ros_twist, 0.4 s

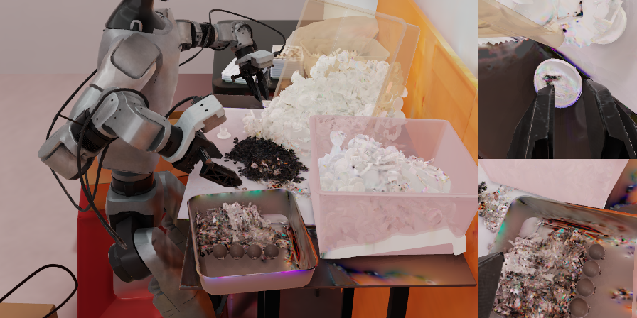R 160 -280 172, 74 33 -58, 37 -93 -6, 82. L 235 355 21, 37 -44 -82, -82 -57 -7, 15. Camera 189 -1215 698, -1 88 -48, 100 1 0

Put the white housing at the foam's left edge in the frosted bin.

right_twist: {linear: {x: 0.000, y: 0.000, z: 0.000}, angular: {x: 0.00, y: 0.00, z: 0.00}}
right_gripper: {position: 0.082}
left_twist: {linear: {x: 0.003, y: -0.001, z: 0.003}, angular: {x: -0.01, y: -0.01, z: 0.01}}
left_gripper: {position: 0.000}
